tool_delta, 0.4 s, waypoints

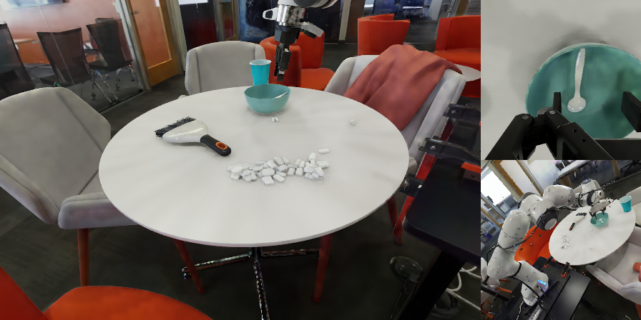R 120 255 915, -17 99 0, 2 0 -100, 64. Camera 371, -4 55 83, 100 7 0

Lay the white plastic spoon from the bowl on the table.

R498496505500499500499
